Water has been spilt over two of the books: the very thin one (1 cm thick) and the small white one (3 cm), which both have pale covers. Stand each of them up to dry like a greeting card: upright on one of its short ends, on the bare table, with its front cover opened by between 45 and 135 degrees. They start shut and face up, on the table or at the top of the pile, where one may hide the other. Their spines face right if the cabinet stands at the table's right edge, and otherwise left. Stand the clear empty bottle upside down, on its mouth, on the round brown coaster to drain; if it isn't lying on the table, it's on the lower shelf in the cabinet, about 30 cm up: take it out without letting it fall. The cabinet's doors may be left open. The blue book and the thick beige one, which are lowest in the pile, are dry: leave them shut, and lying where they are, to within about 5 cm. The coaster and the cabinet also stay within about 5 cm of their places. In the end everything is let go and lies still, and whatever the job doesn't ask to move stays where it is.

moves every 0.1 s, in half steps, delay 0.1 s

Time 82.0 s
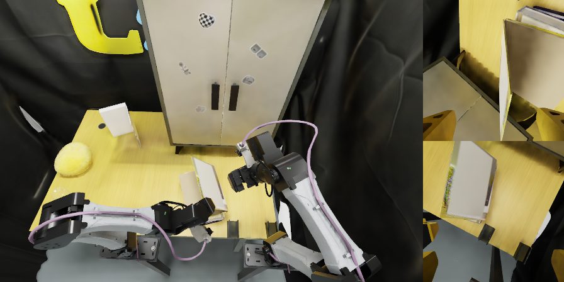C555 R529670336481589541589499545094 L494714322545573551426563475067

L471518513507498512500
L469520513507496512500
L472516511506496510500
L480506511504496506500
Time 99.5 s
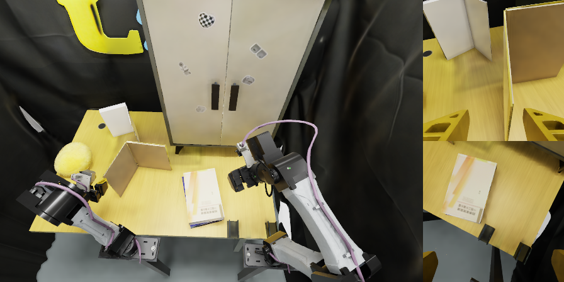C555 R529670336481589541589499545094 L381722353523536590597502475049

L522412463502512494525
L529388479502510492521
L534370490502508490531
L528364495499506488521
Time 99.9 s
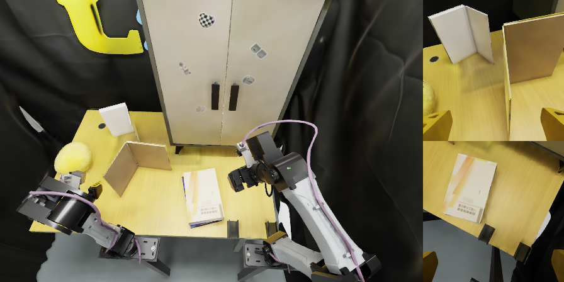C555 R529670336481589541589499545094 L381706349525536590595507471084

L526408495499504486511
L526454495497502484500
L528492493497502482500
L520498495497502486500
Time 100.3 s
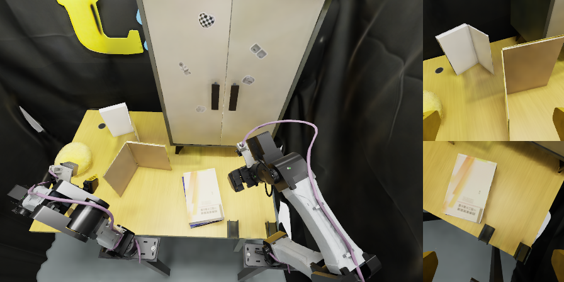C555 R529670336481589541589499545094 L382695349526536590595506470094

L514496497500502490500
L512496499500502492500
L508496500
L504496502
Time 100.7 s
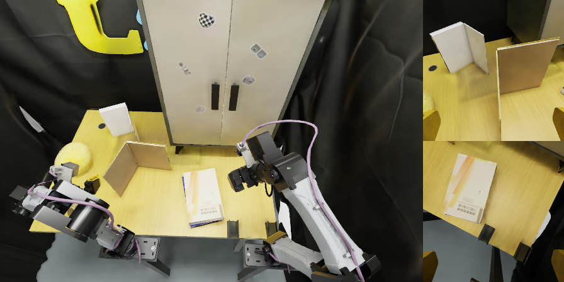C555 R529670336481589541589499545094 L383695349528536589595501470094

L502496502
L500496502
hold
hold
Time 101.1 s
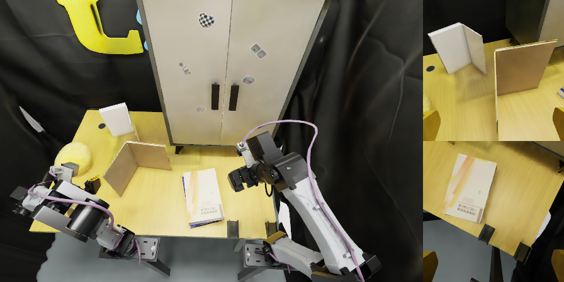C555 R529670336481589541589499545094 L384695349529535589595500470094

L496498500
hold
hold
hold
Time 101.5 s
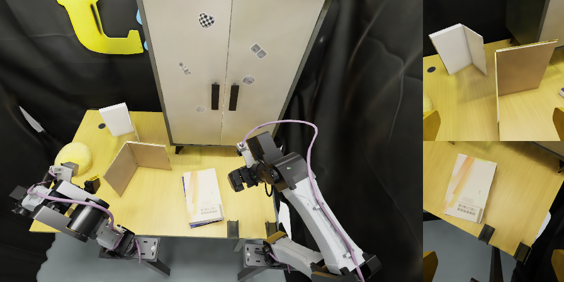C555 R529670336481589541589499545094 L384694349528535589595501469094

hold
hold
hold
hold
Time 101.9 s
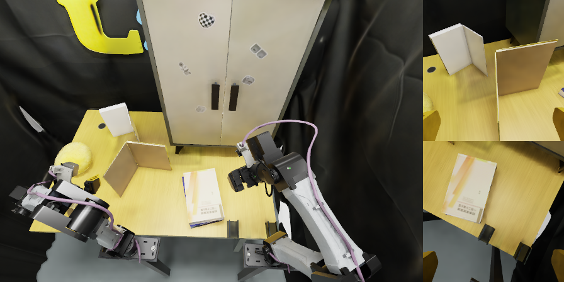C555 R529670336481589541589499545094 L384694349529535589595501469094

hold
hold
hold
hold
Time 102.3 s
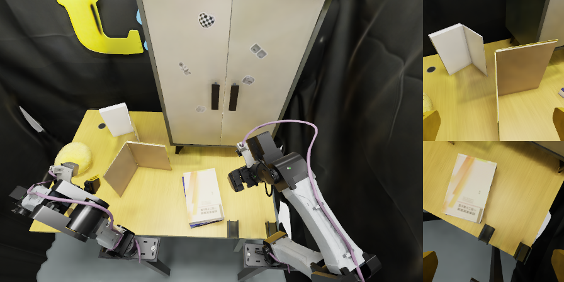C555 R529670336481589541589499545094 L384694349529535589595500469094

hold
hold
hold
hold
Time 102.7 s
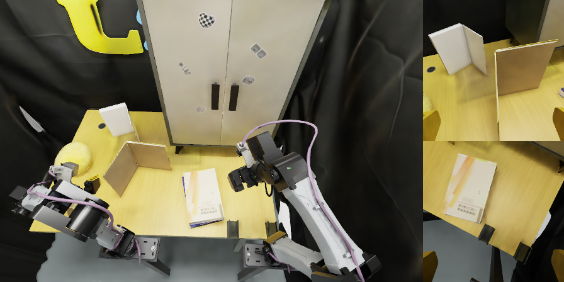C555 R529670336481589541589499545094 L384694349529535589595500469094

done
